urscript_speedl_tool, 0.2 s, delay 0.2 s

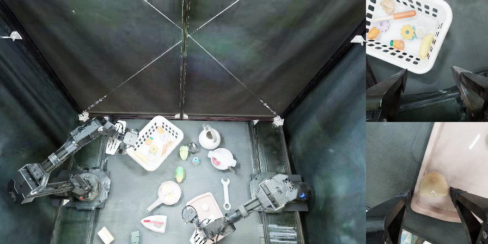R 127 1215 20, -2 100 1, 71 1 71, 53. L -230 1001 380, 34 94 0, -26 9 -96, 62. Camera 1247, 2 89 45, 100 -3 0

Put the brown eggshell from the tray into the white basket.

speedl(in_tool([0.002, -0.002, 0.000, 0.00, 0.00, 0.00]), a=5) # right
rq_move(39) # right
speedl(in_tool([0.000, 0.000, 0.000, 0.00, 0.00, 0.00]), a=5) # left
rq_move(0) # left
